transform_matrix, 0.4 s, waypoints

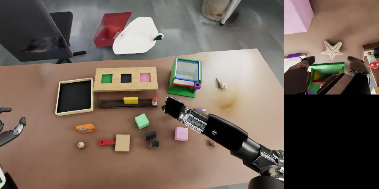R 367 -202 42, 46 -21 -86, 42 91 0, 73, tips 15 1 151, 3 95 146, -6 34 79, -21 38 75, -39 42 75. L 348 380 203, 82 -39 -42, 56 69 46, 39, tips -45 14 140, -33 75 137, -20 31 71, -5 35 68, 12 40 69. Camera 134 -23 667, 46 -6 -89, -12 -99 0
right matrix: -0.780 0.424 0.459 0.367 0.366 0.905 -0.214 -0.202 -0.507 0.001 -0.862 0.042; gripper: 0.073; thumb: 0.015 0.001 0.151; index: 0.003 0.095 0.146; middle: -0.006 0.034 0.079; ring: -0.021 0.038 0.075; little: -0.039 0.042 0.075
left matrix: -0.110 0.561 0.820 0.348 0.610 0.690 -0.390 0.380 -0.785 0.458 -0.418 0.203; gripper: 0.039; thumb: -0.045 0.014 0.140; index: -0.033 0.075 0.137; middle: -0.020 0.031 0.071; ring: -0.005 0.035 0.068; little: 0.012 0.040 0.069

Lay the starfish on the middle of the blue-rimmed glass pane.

right matrix: -0.782 0.434 0.447 0.372 0.373 0.901 -0.220 -0.205 -0.498 -0.006 -0.867 0.015; gripper: 0.065
left matrix: -0.109 0.561 0.821 0.348 0.610 0.690 -0.390 0.380 -0.785 0.458 -0.418 0.203; gripper: 0.038; thumb: -0.045 0.013 0.140
